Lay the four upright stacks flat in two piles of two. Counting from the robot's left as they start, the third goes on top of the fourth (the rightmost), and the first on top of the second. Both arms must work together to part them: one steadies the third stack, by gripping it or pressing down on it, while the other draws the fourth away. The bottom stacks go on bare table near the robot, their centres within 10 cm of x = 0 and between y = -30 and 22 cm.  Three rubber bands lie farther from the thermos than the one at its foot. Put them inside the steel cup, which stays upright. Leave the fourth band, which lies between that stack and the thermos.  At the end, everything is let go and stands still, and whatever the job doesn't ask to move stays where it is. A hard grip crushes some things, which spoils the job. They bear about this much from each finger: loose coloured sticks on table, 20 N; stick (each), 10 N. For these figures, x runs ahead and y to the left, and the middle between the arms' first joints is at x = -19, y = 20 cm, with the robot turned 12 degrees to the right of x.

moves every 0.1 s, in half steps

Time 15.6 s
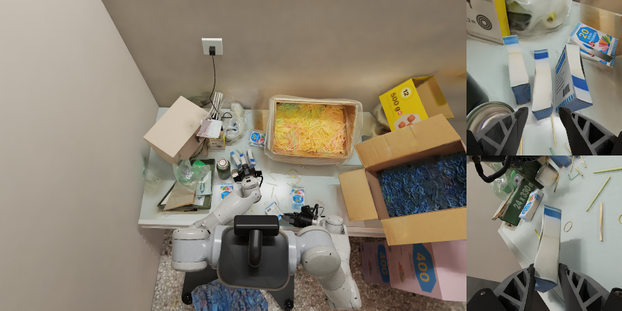C570 R557831289412539527547577543023e597760211 L513827353496576565597487521035e457781261

R500512502 L497514518
R500516502e513500513 L497520522
R500518502e515500515 L495522524
R500520500 L497522522
R498516500 L497518516e512500501
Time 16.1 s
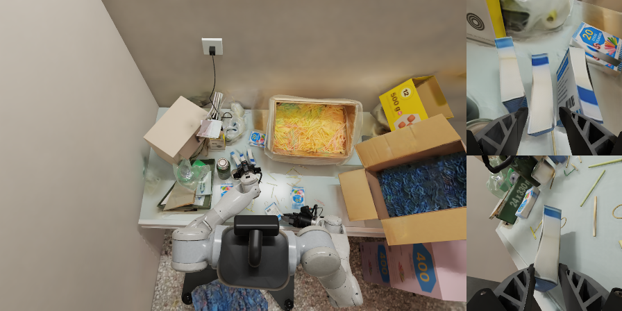C570 R557835289412539527547577543023e598761213 L512831358496575566597487521035e458780264

R500510500 L499514510e510502497
R500504502500500500540 L500510500498500500475
R500502502500500500540e512496507 L498504498498500500475
R500502502500500500532e514494505 L500500500498500500486
R500502498500498500513 L500500498500500500489
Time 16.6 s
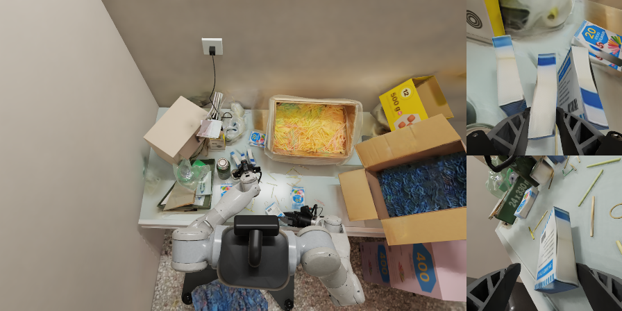C570 R557836289412539527547577543063e600760214 L512833360496576565597487521022e459780264

R504502498 L502496498500500500489
R508500504 L502492496500502500489
R516498505 L502478492
R522496507 L501468488
R527486508 L505450482
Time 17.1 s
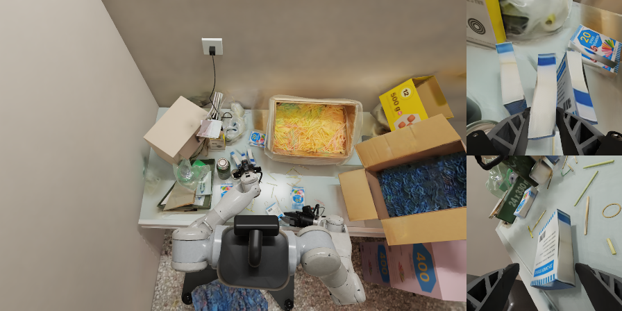C570 R560835289412538527547577543065e601760215 L513827358496576565597487521022e460781263

R527474510e530478504 L507438478
R525464509e534470498 L509436479e524506470
R518462503 L509440479e534506466
R512468501 L505456482
R508476502 L503470490
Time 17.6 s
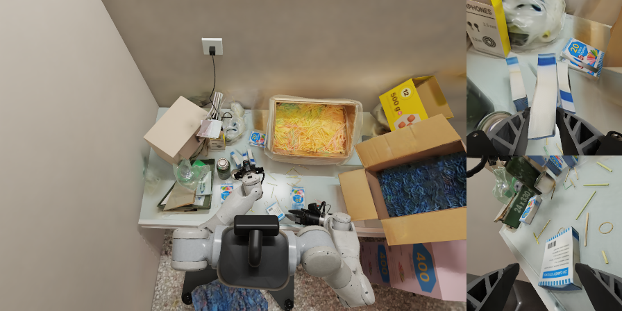C570 R565827291412538527547577543065e606755214 L514814353496576565597487521022e464781258

R504488500 L502486496
L502496498e513500487
Le513500489
hold
hold
